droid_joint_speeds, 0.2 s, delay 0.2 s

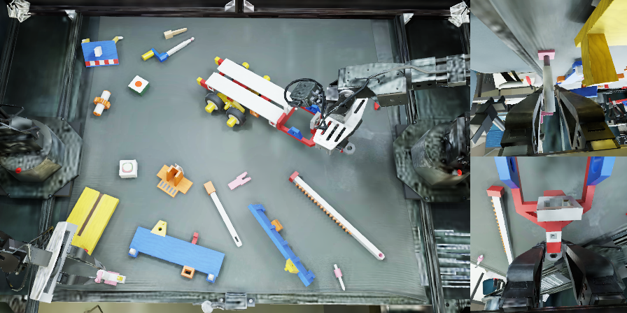R joints -7 -9 35 5 72 28, 10 -224 107, -9 -15 -99, 81 -59 2, 19. L joints -82 -2 53 69 46 54, -270 280 67, -15 -70 -70, 98 -20 -1, 14. Camera -362 5 993, 35 0 -93, 1 -100 0

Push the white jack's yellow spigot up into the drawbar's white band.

[0.01, -0.01, 0.01, 0.00, -0.01, 0.01, 1.00, 0.00, 0.00, 0.00, 0.00, 0.00, 0.00, 1.00]
